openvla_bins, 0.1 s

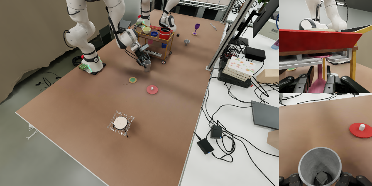R 76 -253 1088, 56 80 19, -69 59 -42, 63. L 118 -587 1201, -80 44 -42, -60 -64 48, 29. Camera 780, -1 -60 -80

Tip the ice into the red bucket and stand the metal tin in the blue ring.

129 129 129 128 128 128 65 128 128 128 128 128 128 84
